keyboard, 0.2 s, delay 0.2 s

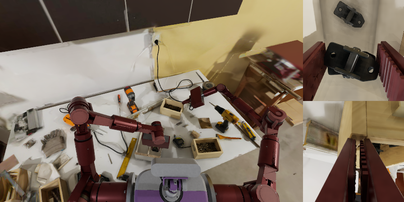R 260 933 763, -74 67 8, -12 0 -99, 2. L 24 952 390, 1 100 0, 99 -1 -17, 39. Camera 1037, 0 77 64, 100 0 0

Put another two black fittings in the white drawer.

L> a1 f2 s1 x39
